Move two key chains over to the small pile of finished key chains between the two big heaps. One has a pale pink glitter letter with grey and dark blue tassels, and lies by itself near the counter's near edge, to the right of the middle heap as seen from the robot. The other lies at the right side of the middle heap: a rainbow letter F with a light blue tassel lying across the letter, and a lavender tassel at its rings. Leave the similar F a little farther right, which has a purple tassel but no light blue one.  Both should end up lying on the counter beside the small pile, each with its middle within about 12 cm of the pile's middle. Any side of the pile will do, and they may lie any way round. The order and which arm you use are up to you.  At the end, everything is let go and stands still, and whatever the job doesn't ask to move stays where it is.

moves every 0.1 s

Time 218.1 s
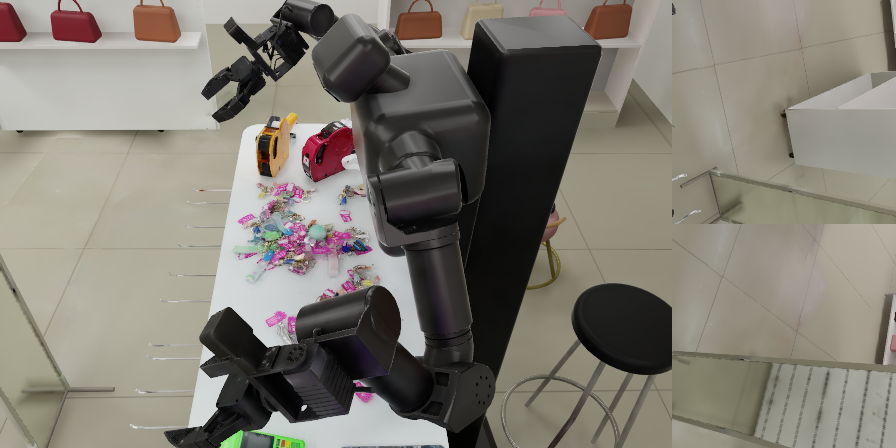C540 R416682562423556469461498592103e528676612 L442686371421557521526500597103e540699389

R511503498498501493500
R522506496496503485500
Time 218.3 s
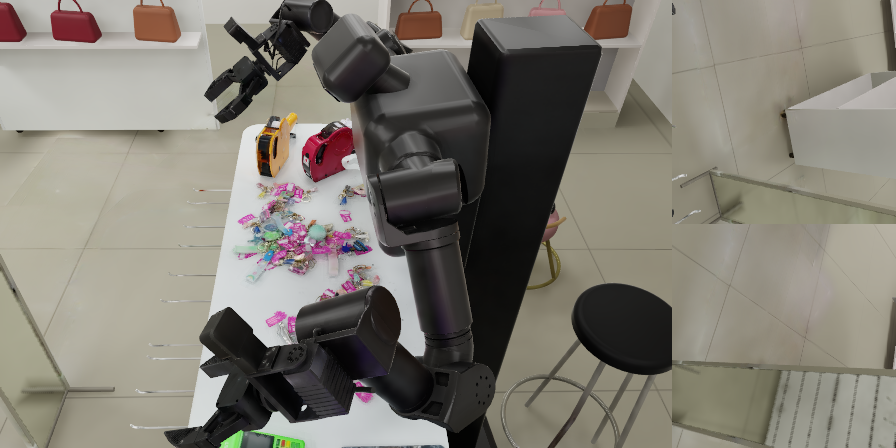C540 R420683560427560468462503593103e528673614 L442686371421557521526500597103e540699389

R529508498495505479500
R535511497494505475500
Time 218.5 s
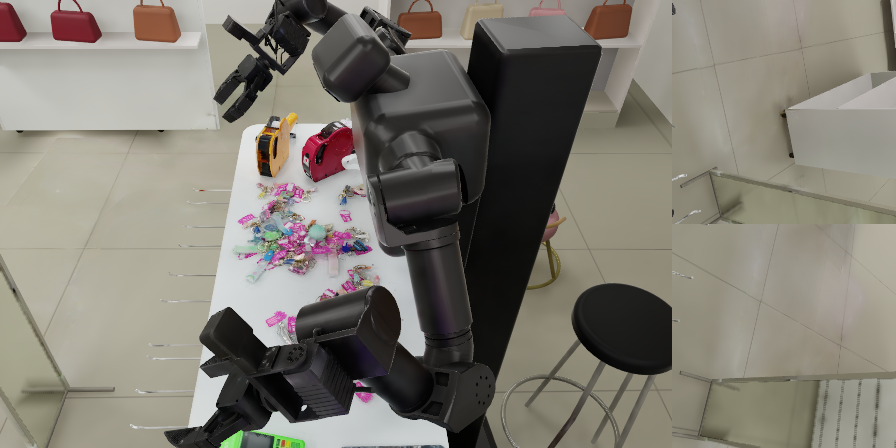C540 R426684559436570467466513593103e527665618 L442686371421557521526500597103e540699389

R538513498493505473500
R538513497493505473500
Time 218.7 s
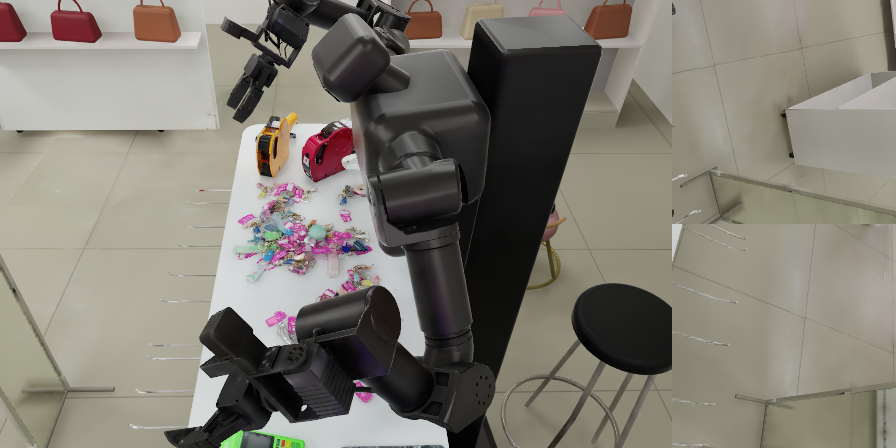C540 R435686558449579465473524593103e527657620 L442686371421557521526500597103e540699389

R538513497494505473500
R539513496494505473500
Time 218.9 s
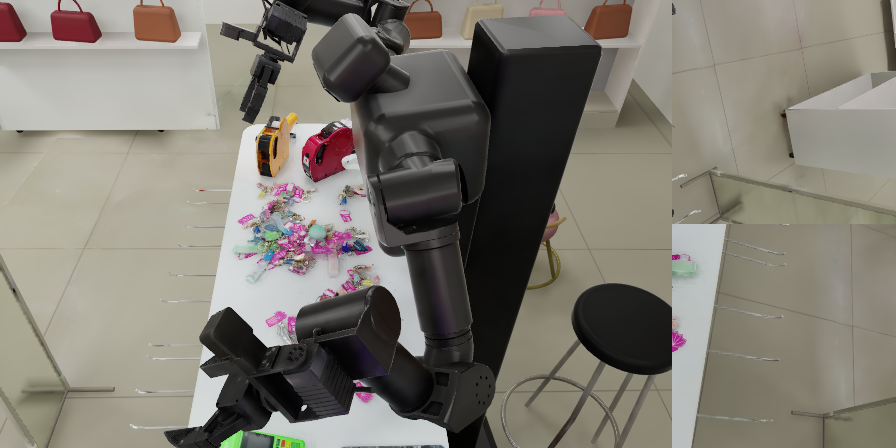C540 R443688557464585462482533593103e527651621 L442686371421557521526500597103e540699389

R539513495493505473500
R540513495493505472500
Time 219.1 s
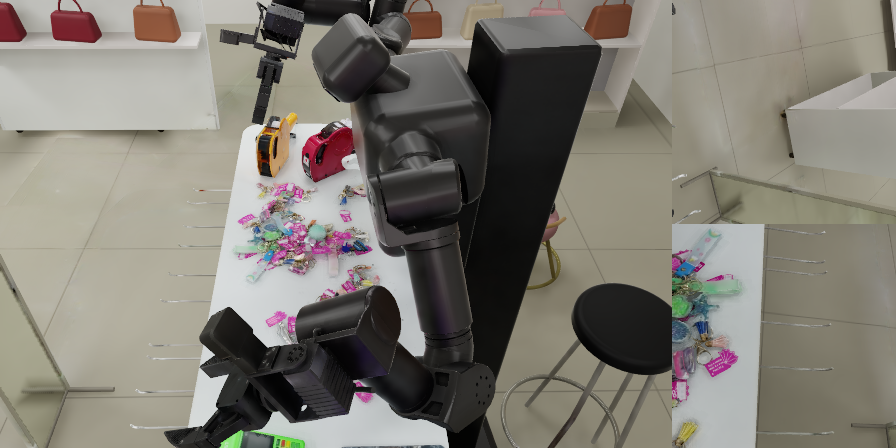C540 R451690555479589459492541591103e527647622 L442686371421557521526500597103e540699389

R540513495493505472500e504448501
R540513495493506473500
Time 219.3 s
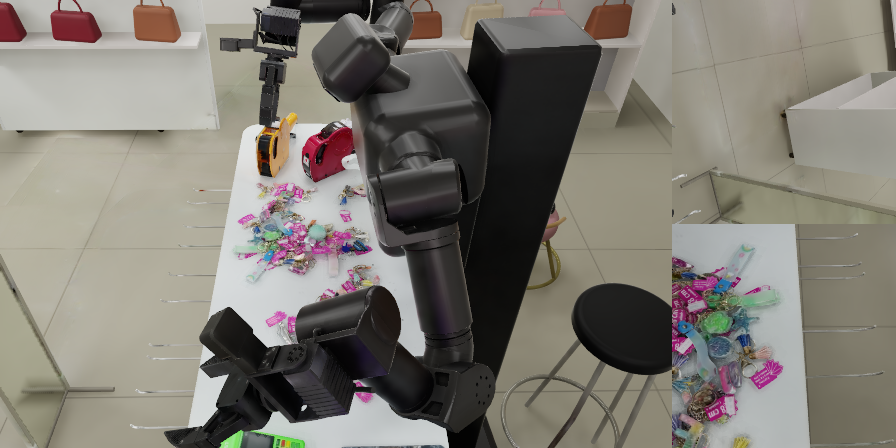C540 R457691554491589454501546589103e528639622 L442686371421557521526500597103e540699389

R539513496494505474500e493409491
R541513495495505472500e483410486
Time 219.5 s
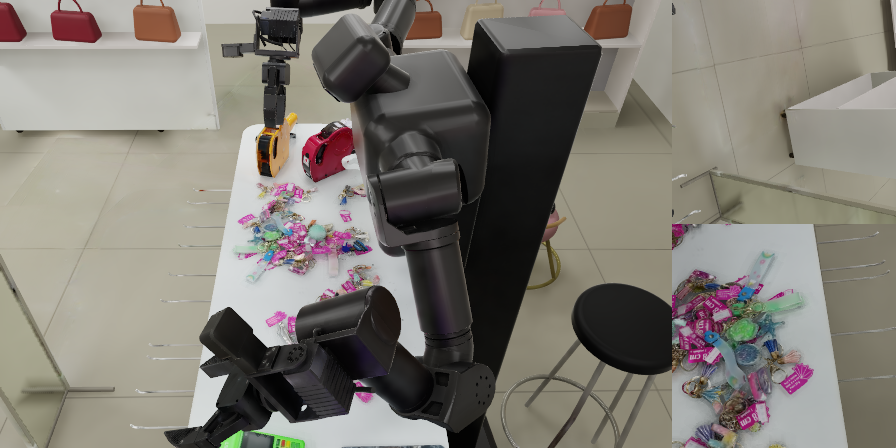C540 R461692553499587451508549587103e528628621 L442686371421557521526500597103e540699389

R532511497497503478500e481432488
R522508498499501485500e483454491
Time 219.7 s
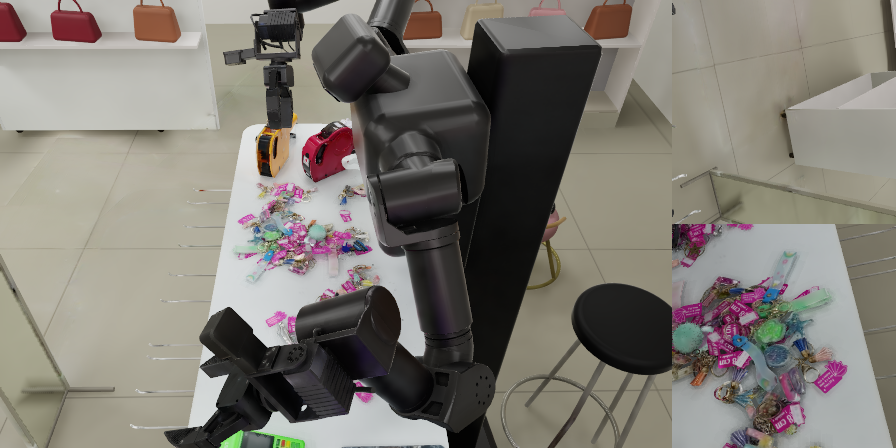C540 R466693552508586449515549586103e526618620 L442686371421557521526500597103e540699389

R512506500500500492500e488477495
R505503501
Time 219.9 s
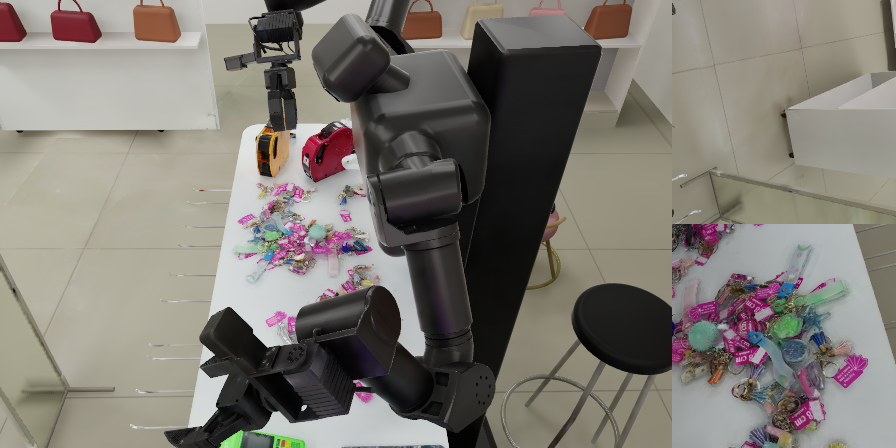C540 R468694552511585449517549586103e524614619 L442686371421557521526500597103e540699389

R501501501
hold
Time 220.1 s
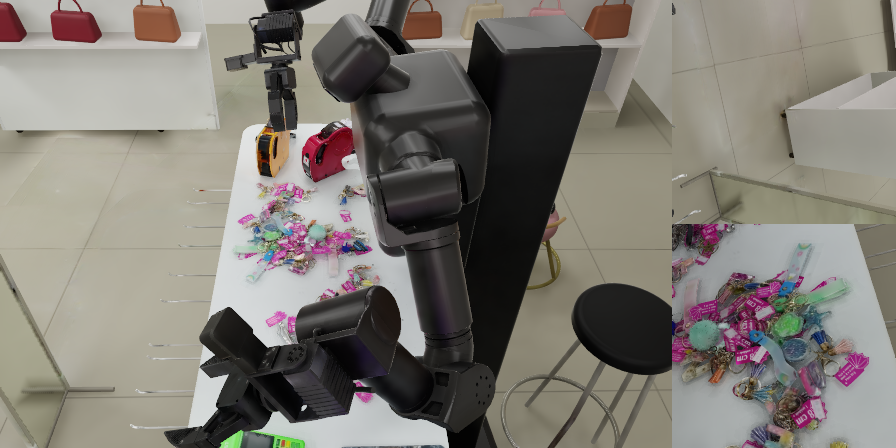C540 R468694552512585449518549586103e524614618 L442686371421557521526500597103e540699389

hold
R501512498504501497490
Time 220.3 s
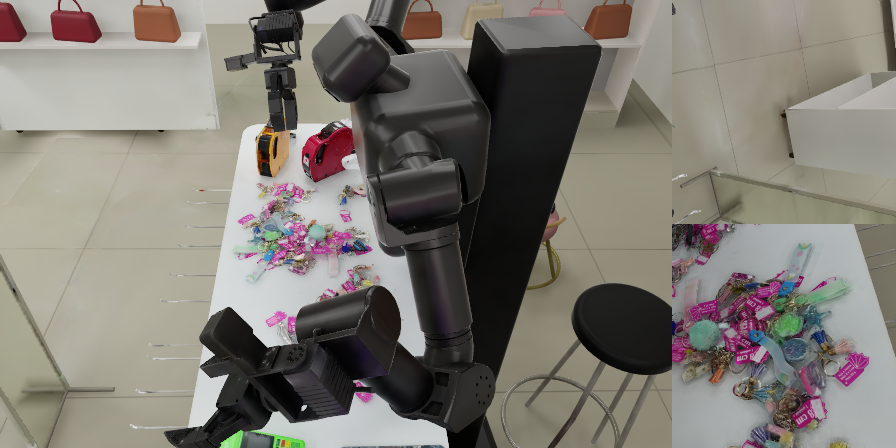C540 R468695553511586450518547586103e523614619 L442686371421557521526500597103e540699389

R501524494508503495490
R505535488511504492477
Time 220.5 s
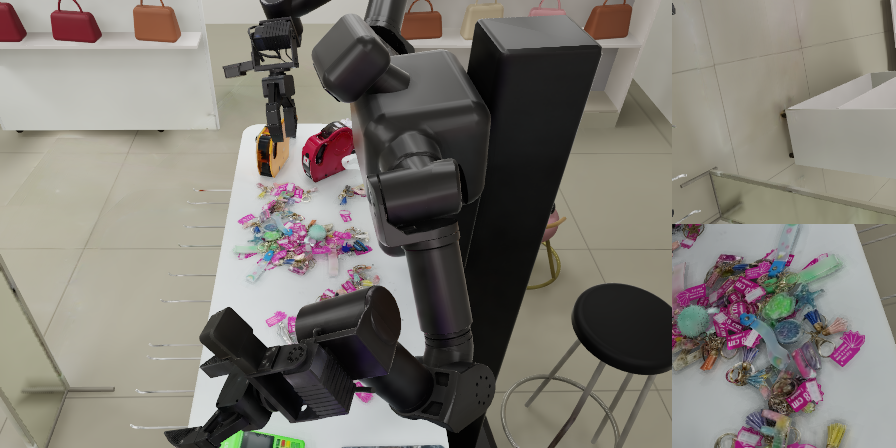C540 R467701552513589456523540589094e520613619 L442686371421557521526500597103e540699389

R507541486513504490482e460484495
R509544485513504489473
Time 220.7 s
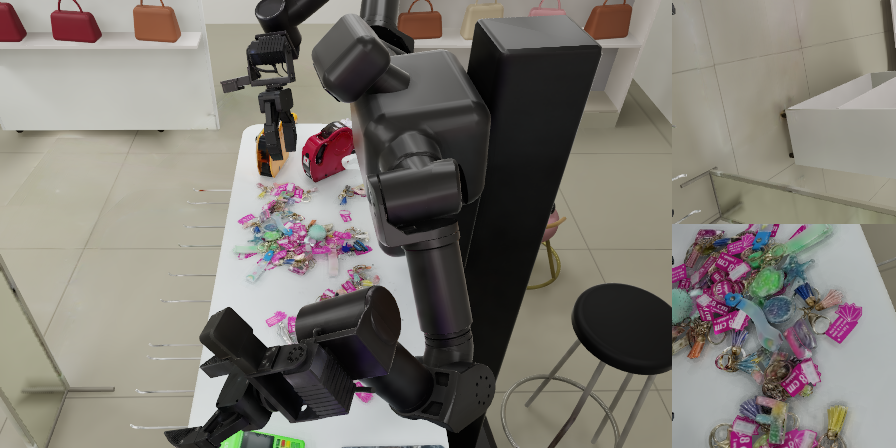C540 R467709549516592464529530591080e512612618 L442686371421557521526500597103e540699389

R511545485514504488481
R511545485514504488473e470568515
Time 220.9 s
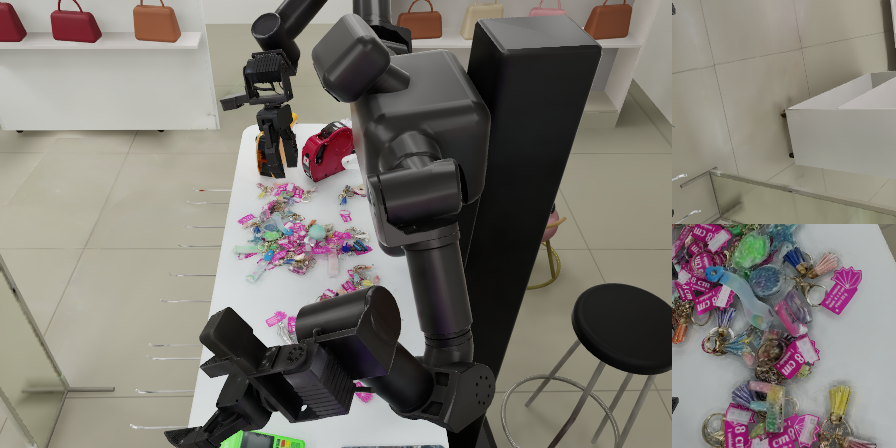C540 R468719549521595475534517593065e504617618 L442686371421557521526500597103e540699389

R509543482513505487481
R504533475507504490478
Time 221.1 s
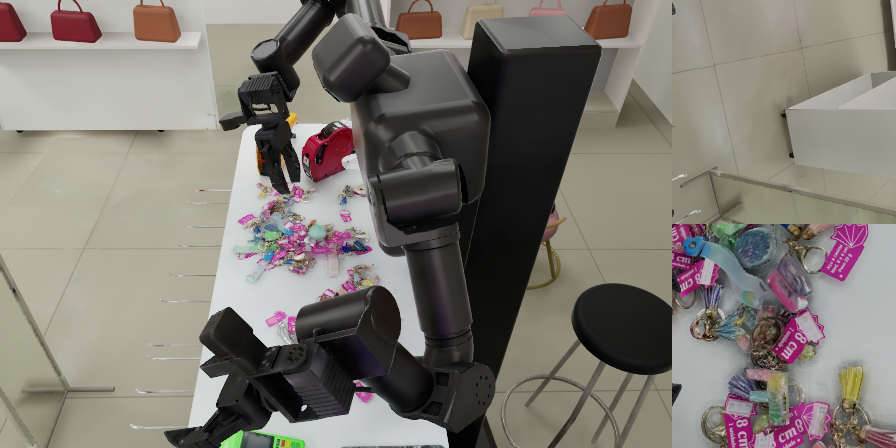C540 R470727545528594483538505592051e500635621 L442686371421557521526500597103e540699389

R503528483507504493486
R502516491504502497491
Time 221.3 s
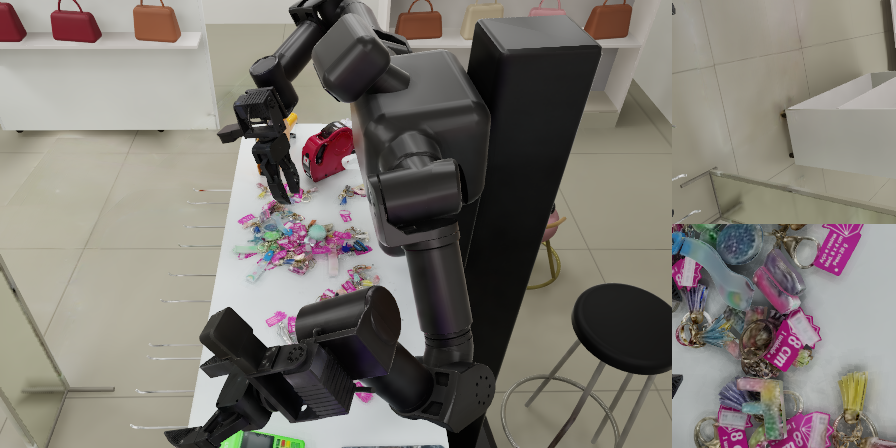C540 R470732543531594487540499592042e496645620 L442686371421557521526500597103e540699389

R503505493
R500501499
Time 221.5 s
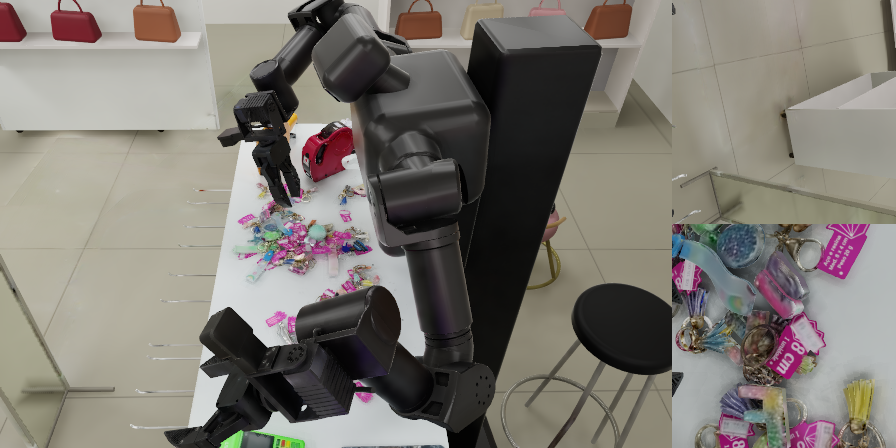C540 R470733542532594487540499591040e496648620 L442686371421557521526500597103e540699389

hold
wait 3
R501508499497500495500
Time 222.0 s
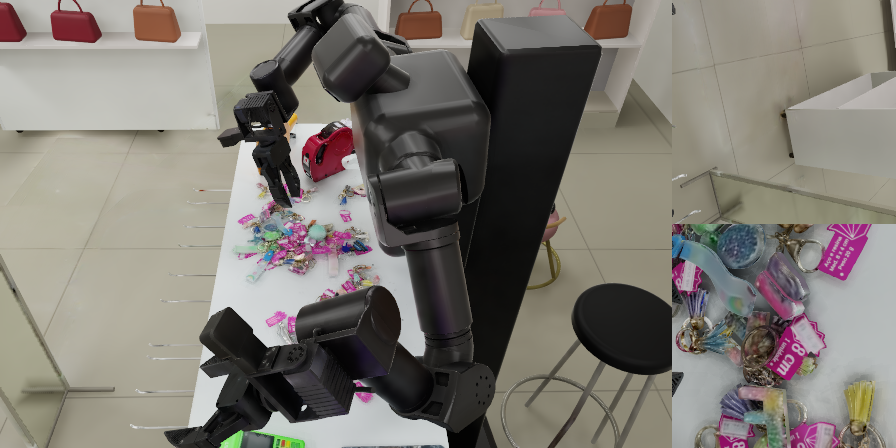C540 R470733542533594486540500592040e496649620 L442686371421557521526500597103e540699389

R502517499495501490500
R501523501496502490500
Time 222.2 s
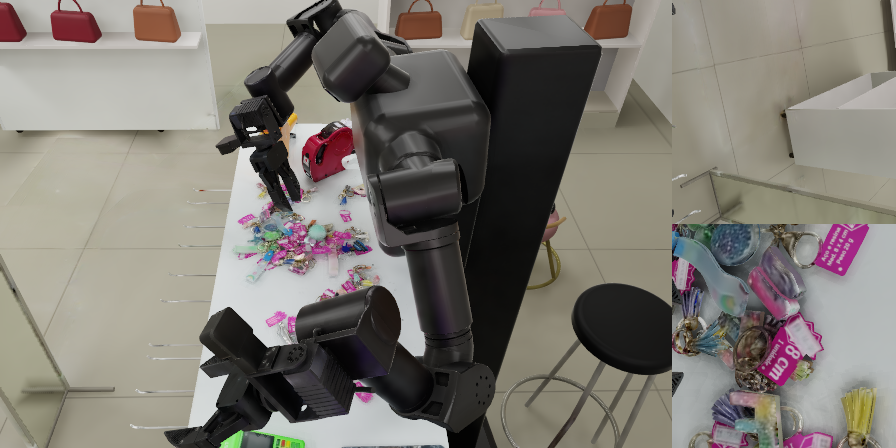C540 R470737542539591483540500591040e495653619 L442686371421557521526500597103e540699389

R500523500497501492500
R499518500498500496500
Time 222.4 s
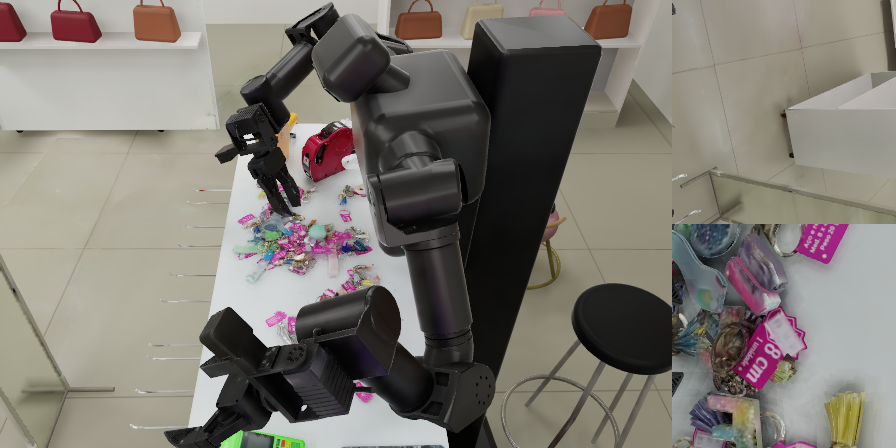C540 R470741542543588481540500591040e494657617 L442686371421557521526500597103e540699389

R498513500
R499506501500500500460
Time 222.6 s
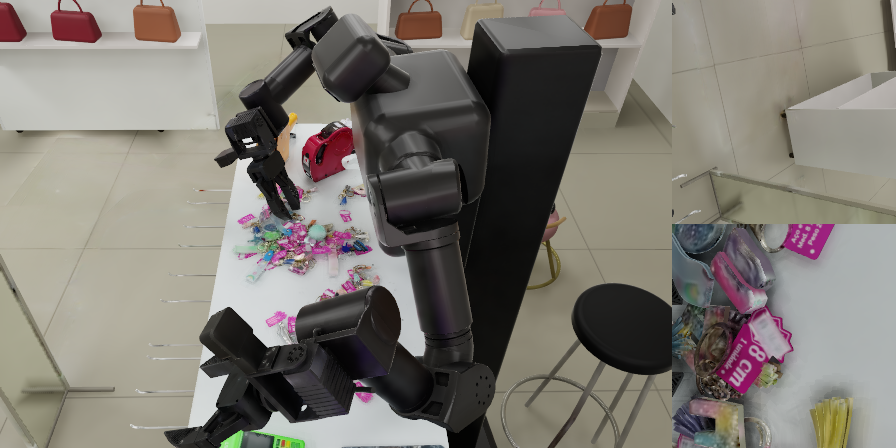C540 R470743542543588481540500592036e494659617 L442686371421557521526500597103e540699389

R500503501500500500460
R500500500500501500470
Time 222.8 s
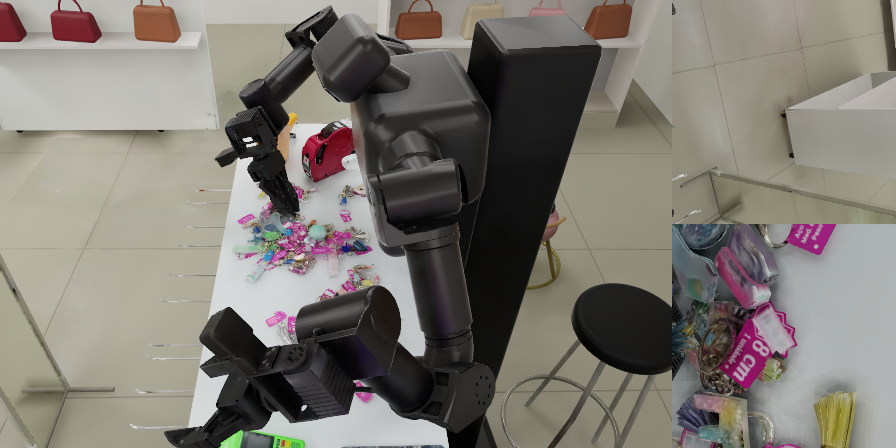C540 R470742542544588481540500592019e494658617 L442686371421557521526500597103e540699389

R498500500500501500483
R499499501500500500483
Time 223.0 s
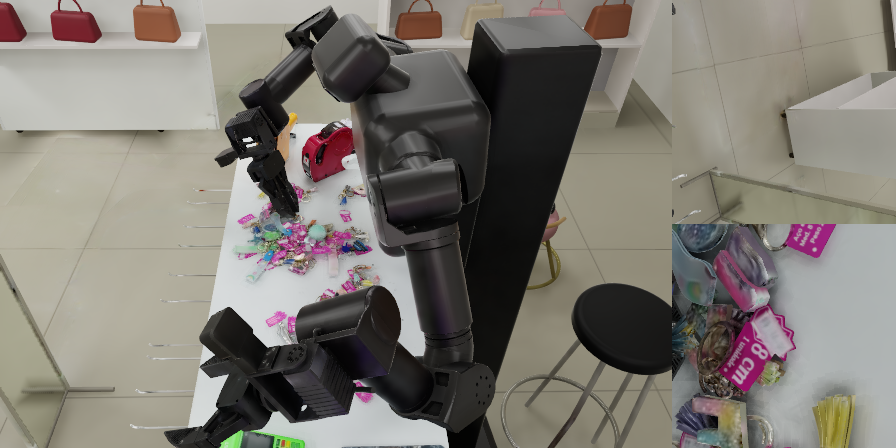C540 R470742542544588481540500591018e494658617 L442686371421557521526500597103e540699389

R499499501500500500483
R504499503
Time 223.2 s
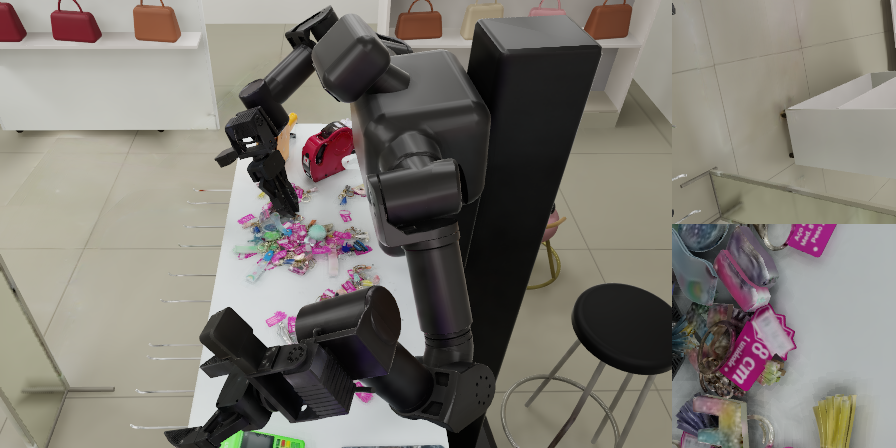C540 R470742542544588480541500591018e494658617 L442686371421557521526500597103e540699389

R509498504
R516497506
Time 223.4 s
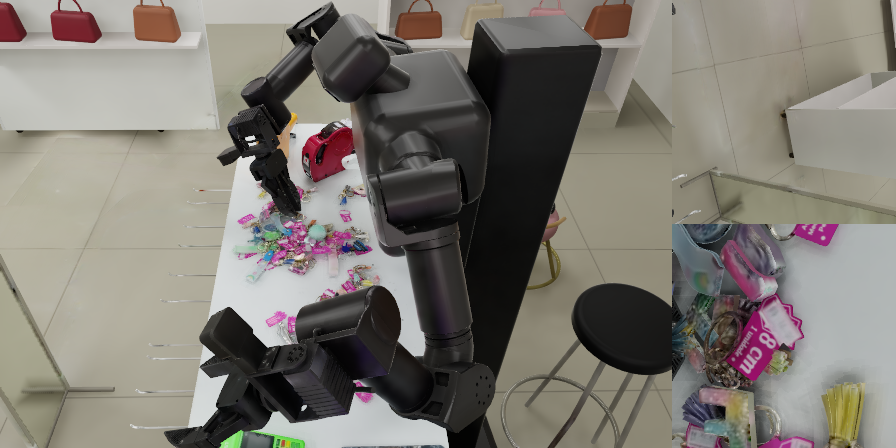C540 R472742543543588480541501591018e495655618 L442686371421557521526500597103e540699389

R519496506
R519487503501500501490
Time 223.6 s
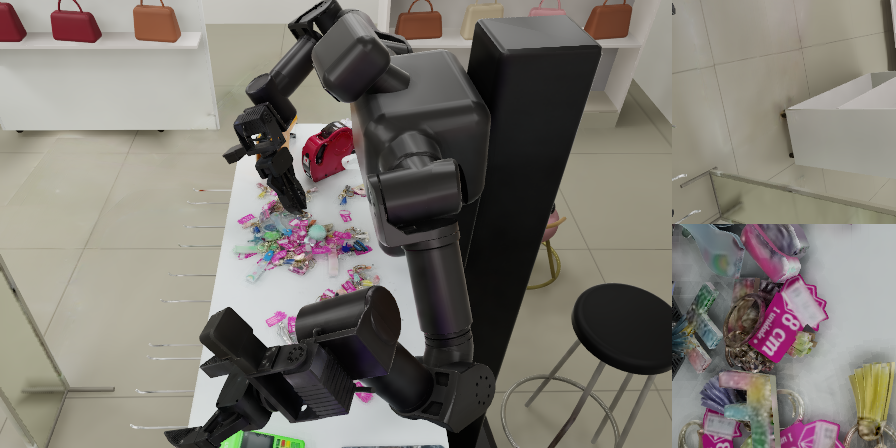C540 R476741544543588480541501591018e496651619 L442686371421557521526500597103e540699389

R517479498502500502490
R512473496502500503490
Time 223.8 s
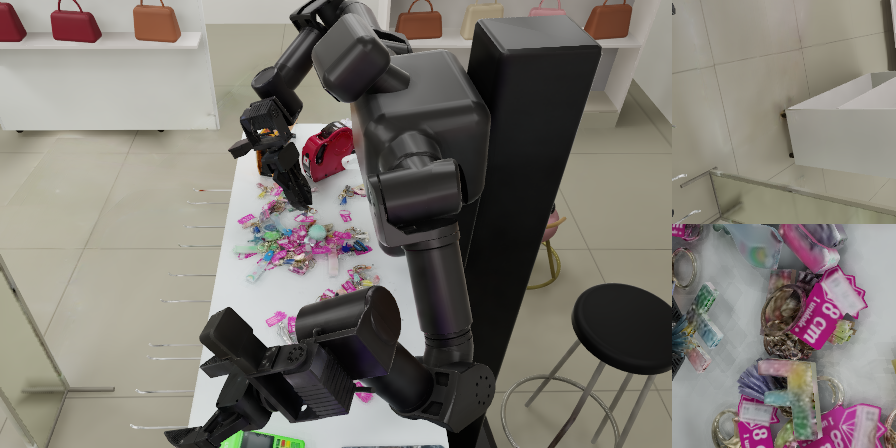C540 R479736543542589481541500591018e498645620 L442686371421557521526500597103e540699389

R507471496502500504490
R502482498502499503490
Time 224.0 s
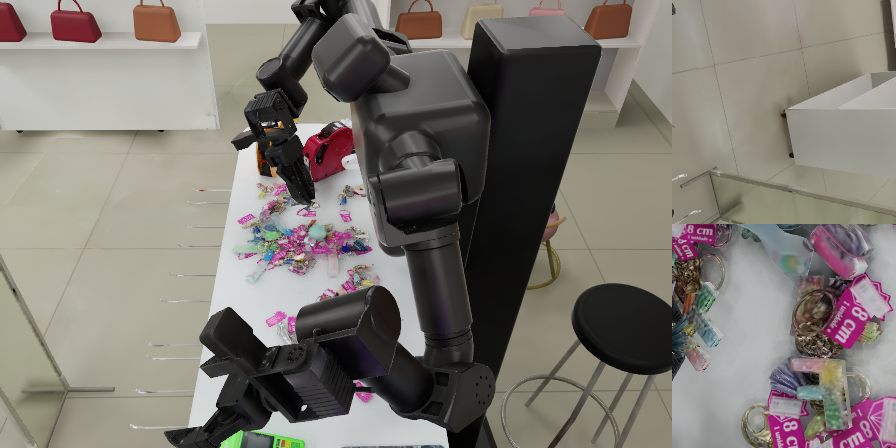C540 R481731543539590483541500591018e499640621 L442686371421557521526500597103e540699389

R500493499
R498498499
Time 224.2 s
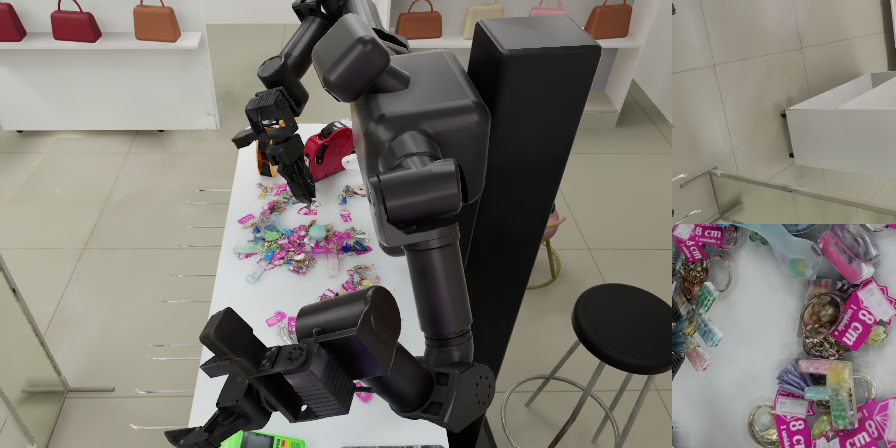C540 R481731543539591483540499592018e499640621 L442686371421557521526500597103e540699389

R498498500
R499498500
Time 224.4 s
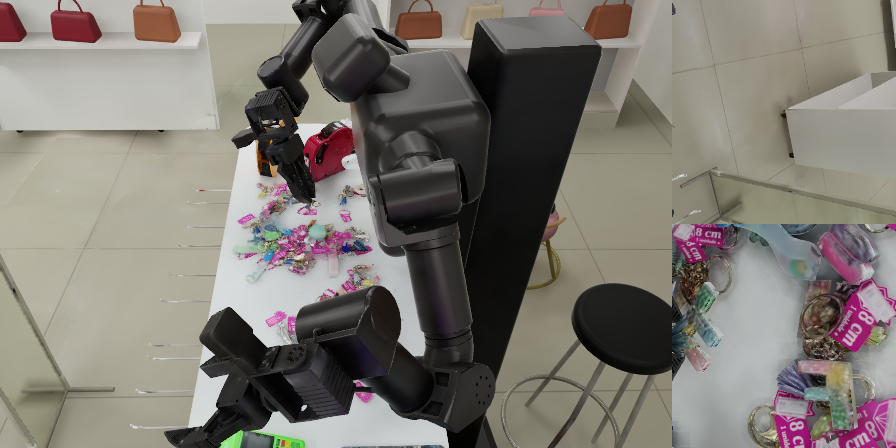C540 R481731543539591483540500592018e499640621 L442686371421557521526500597103e540699389

hold
hold
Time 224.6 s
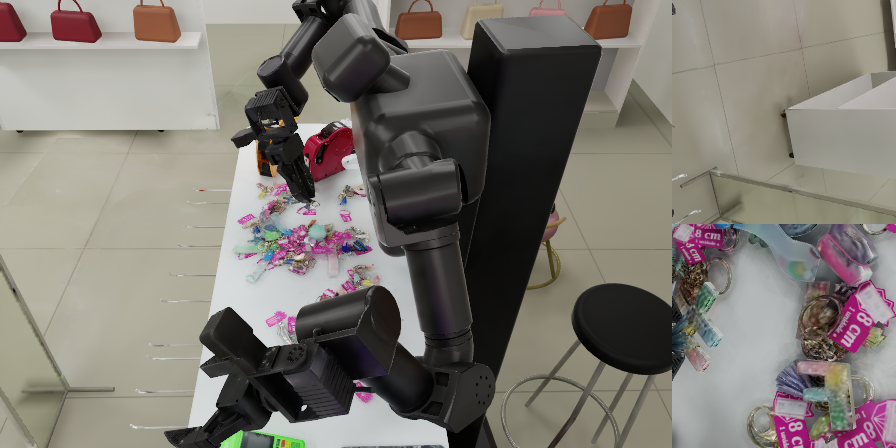C540 R480730543539591483540500591018e499640621 L442686371421557521526500597103e540699389

hold
hold
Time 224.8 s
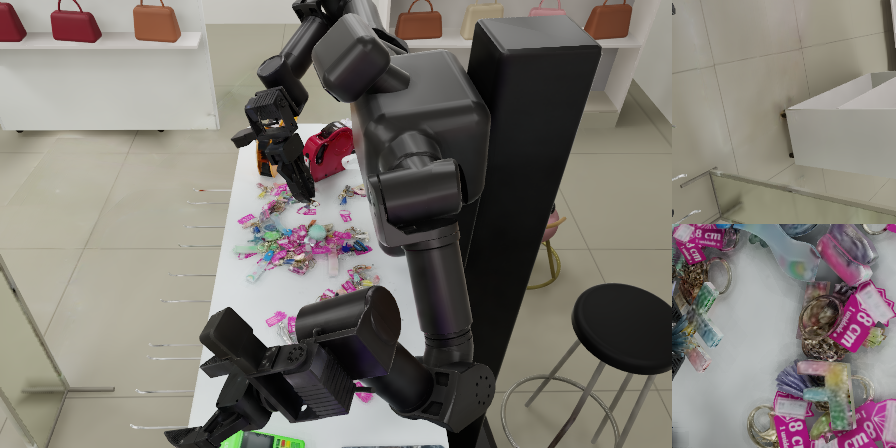C540 R480730543539591483540500591018e499641621 L442686371421557521526500597103e540699389

R511499485500499499490
R521498471500497499490
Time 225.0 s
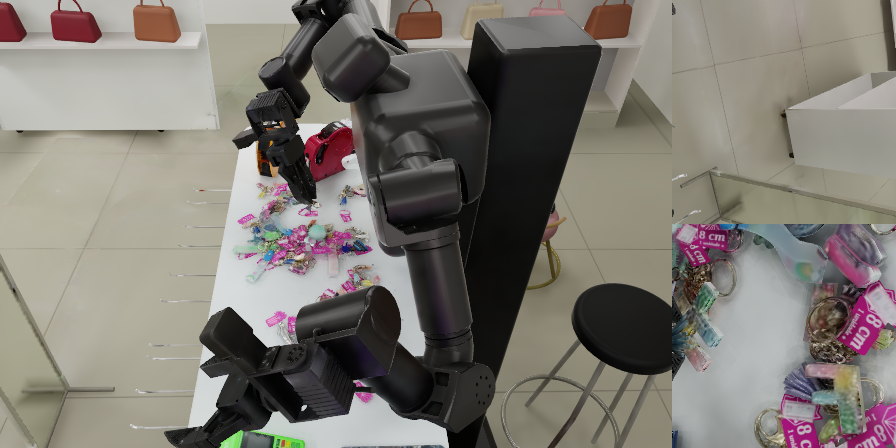C540 R483730540539591484540498592018e498643621 L442686371421557521526500597103e540699389

R532496455498495499490
R537496449498495498490
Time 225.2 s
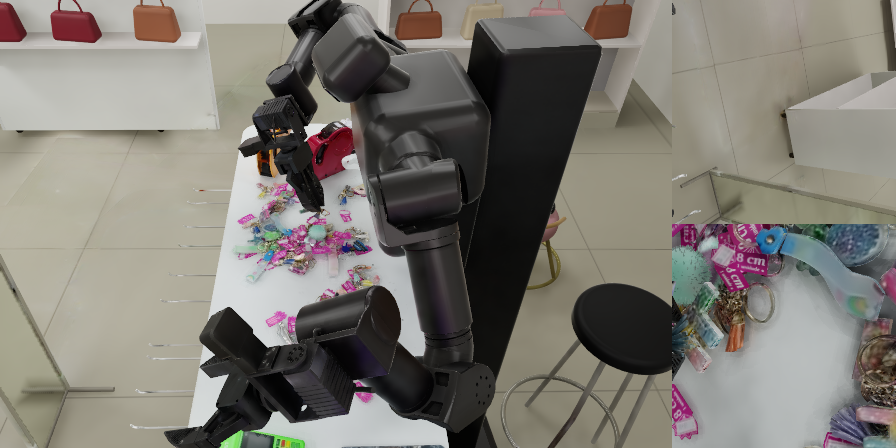C540 R488730531540591485538498593018e494651619 L442686371421557521526500597103e540699389

R541496445497493496490
R541496444497492496490
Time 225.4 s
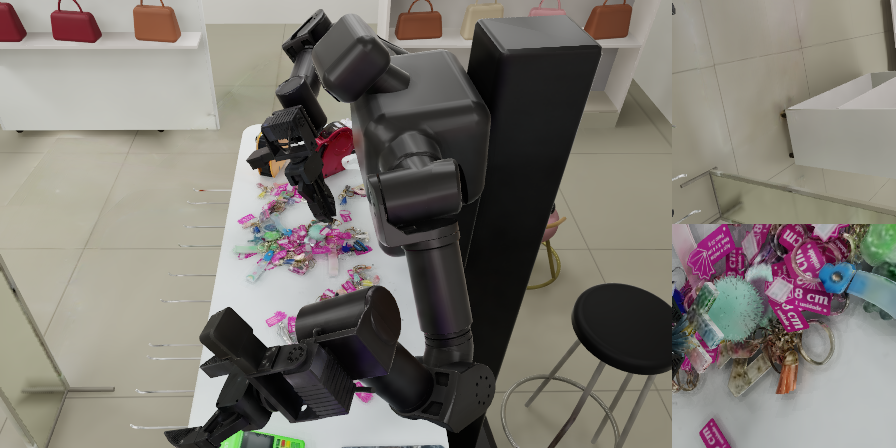C540 R496729521542590487534498594018e489663613 L442686371421557521526500597103e540699389

R540497445497492494490e462560454
R542498445496491492490e458549446
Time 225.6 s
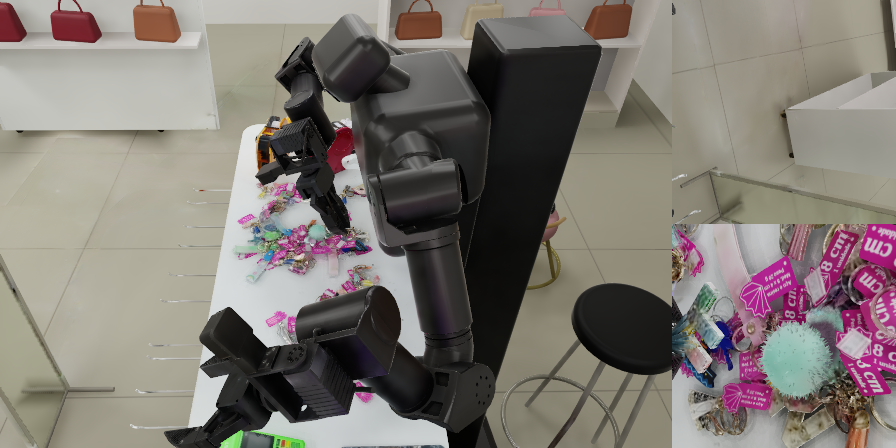C540 R504729510547587487530499596018e482676603 L442686371421557521526500597103e540699389

R536501450497488493490
R536502451497487491490
